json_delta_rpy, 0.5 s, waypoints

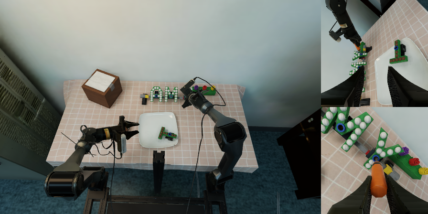R 444 -187 142, 62 -2 -79, 53 -73 43, 20. L 205 109 208, 38 -87 -32, -64 0 -77, 34. Camera -190 -1 1019, 54 -1 -84, 1 -100 2

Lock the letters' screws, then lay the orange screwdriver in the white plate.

{"right": {"position": {"x": -11.4, "y": 2.5, "z": 13.6}, "rotation": {"roll": 0.2, "pitch": -0.3, "yaw": 0.6}, "grip": 0.00}, "left": {"rotation": {"roll": -0.1, "pitch": 0.1, "yaw": 0.1}, "grip": 0.35}}
